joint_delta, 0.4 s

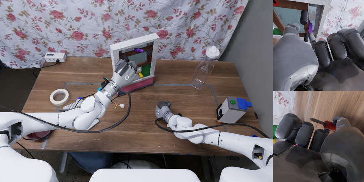R joints -8 -64 -90 -118 -93 -7 35, 531 -183 34, 57 -53 -63, -67 -74 1, 8, tips -33 -158 229, -32 -173 230, -13 -144 135, 8 -147 132, 29 -154 129. L joints -19 60 112 -122 98 47 -11, 610 57 334, 96 16 -24, 28 -65 71, 30, tips -60 146 225, -60 185 225, -25 147 126, -5 153 128, 13 161 121. Camera -9 17 968, 59 -1 -81, 1 -100 2

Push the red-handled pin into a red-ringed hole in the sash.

R543503539495705559442492t500501500i500500500m500500500 L500500500500500500500502i500500500
